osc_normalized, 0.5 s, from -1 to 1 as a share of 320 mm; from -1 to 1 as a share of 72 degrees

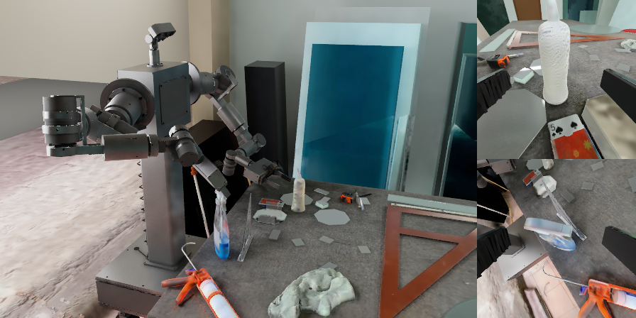R 409 -429 305, 14 61 -78, 81 -53 -26, 96. L 507 102 117, 93 -25 -26, -26 -97 -1, 95. Camera 933 -1679 896, -32 88 -34, 94 34 0

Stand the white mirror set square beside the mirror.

[0.046, 0.134, -0.032, -0.068, -0.010, 0.128, -0.85, 0.000, 0.000, 0.000, 0.000, 0.000, 0.000, -1.00]
